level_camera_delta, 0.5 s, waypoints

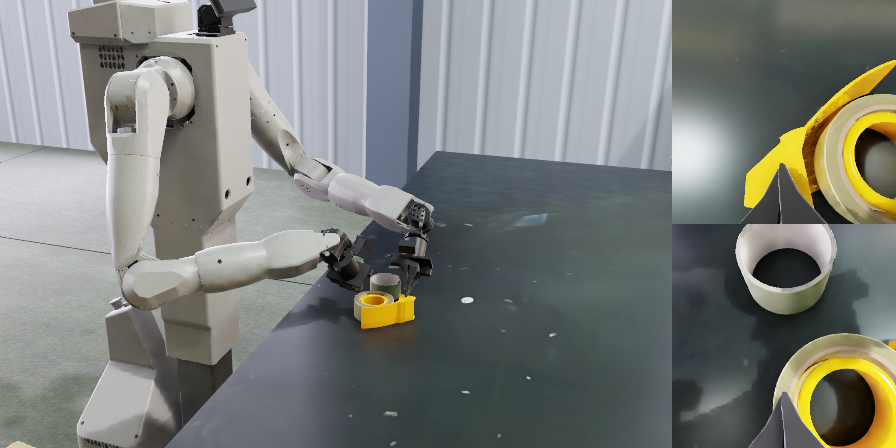R 61 816 1751, 34 78 53, 82 4 -57, 0. L 180 813 1722, -21 70 -68, -95 0 30, 0. Camera 885, 0 34 94, 100 0 0

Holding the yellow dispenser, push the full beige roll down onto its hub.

R501483499501501500500 L500500500500500500500
